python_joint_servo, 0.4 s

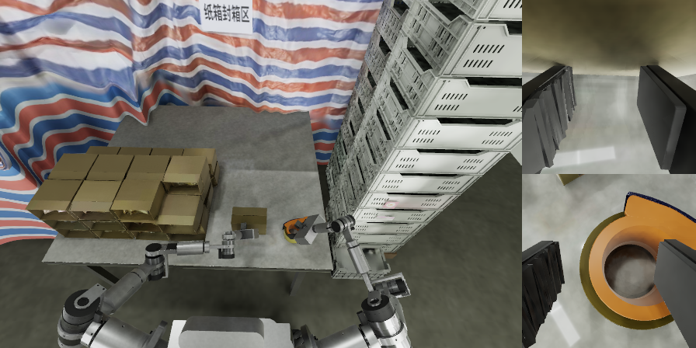R joints 126 -68 -90 -82 55 83 -30, 487 -230 91, 31 47 -83, 83 -56 0, 57. L joints 26 97 -22 -64 -31 66 -93, 488 -6 46, 45 -24 -86, 0 -96 27, 40. Camera -76 -65 1245, 62 1 -78, 3 -100 1
right.servo_j([2.196, -1.192, -1.565, -1.426, 0.960, 1.456, -0.526])
right.gripper.move(0.057)
left.servo_j([0.449, 1.686, -0.386, -1.121, -0.535, 1.153, -1.631])
left.gripper.move(0.040)

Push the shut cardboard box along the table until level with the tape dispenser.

right.servo_j([2.183, -1.207, -1.577, -1.436, 0.934, 1.438, -0.509])
left.servo_j([0.452, 1.678, -0.385, -1.124, -0.536, 1.145, -1.620])
left.gripper.move(0.039)
